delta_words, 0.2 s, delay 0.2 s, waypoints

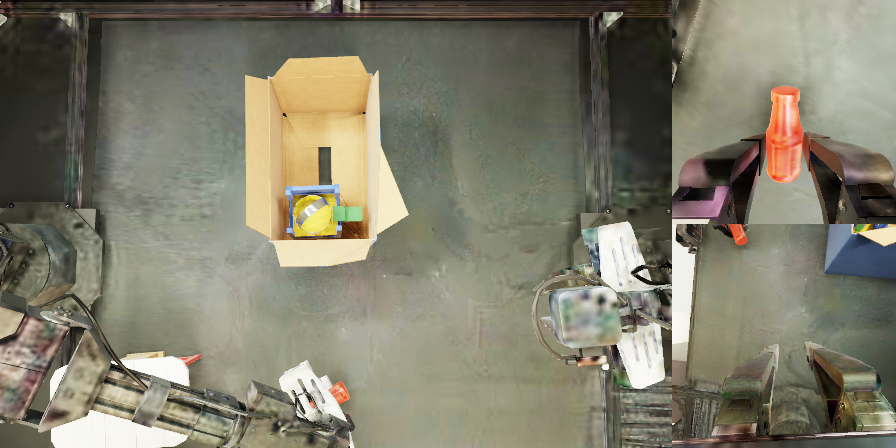R 226 589 -32, -46 88 -8, -16 0 99, 25. L -22 819 -185, 1 100 1, -48 -1 88, 27. Camera 848, -1 99 10, 100 1 0

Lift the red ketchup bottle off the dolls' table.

R up 1 tipaway 0 open 1 L down 12 tipaway 0 close 27
